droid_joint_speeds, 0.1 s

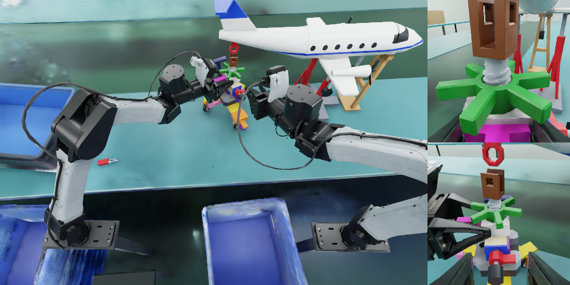R joints 43 87 48 28 14 6, 371 -114 229, 87 47 -18, 47 -88 -5, 43. L joints -36 131 85 46 26 0, 464 -34 180, 46 -89 0, -89 -46 -1, 48. Camera -85 -3 714, 49 1 -87, 1 -100 -1

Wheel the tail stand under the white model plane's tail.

[0.00, 0.00, 0.00, 0.00, 0.00, 0.00, 0.56, -0.01, -0.01, -0.04, 0.02, -0.02, 0.00, 0.63]
